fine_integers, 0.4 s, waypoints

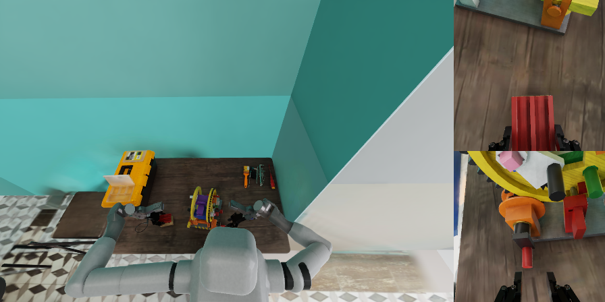R 297 -3 63, -9 73 -68, 95 -14 -27, 30. L 321 424 72, 10 -49 -86, -98 -18 -1, 51. Camera -48 -1 1192, 64 1 -77, 0 -100 -1
29650,-292,6316,-18851,-14579,-5288,3020,32074,42376,7213,21102,-17646,5773,5085

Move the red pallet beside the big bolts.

29645,-272,6311,-18843,-14582,-5277,3020,32128,42362,6647,21121,-17613,5805,869
